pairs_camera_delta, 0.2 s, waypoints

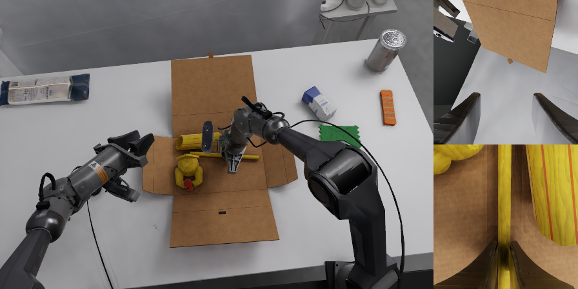R 28 29 933, -22 40 89, 8 -90 42, 9. L -180 -14 775, 55 -54 64, -81 -16 56, 41. Camera 875, -3 -43 -90

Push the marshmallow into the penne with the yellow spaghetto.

R: position x=+1 y=+1 z=+3 rotation rx=-0.3 ry=-0.2 rz=+0.3 grip=+13 | L: position x=+0 y=+0 z=+0 rotation rx=-0.3 ry=-0.1 rz=-0.5 grip=-1
